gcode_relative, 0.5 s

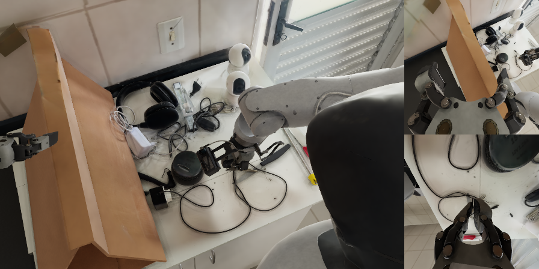R 409 14 78, 1 22 -98, 100 1 1, 4. L 455 441 415, 73 -31 -61, -40 -92 -1, 121. Camera -1 261 956, 52 -20 -83, -36 -93 0

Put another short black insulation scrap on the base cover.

T1 G91 G1 X45.5 Y52.4 Z4.4 A1.3 B-0.2 C-13.6 S0.0
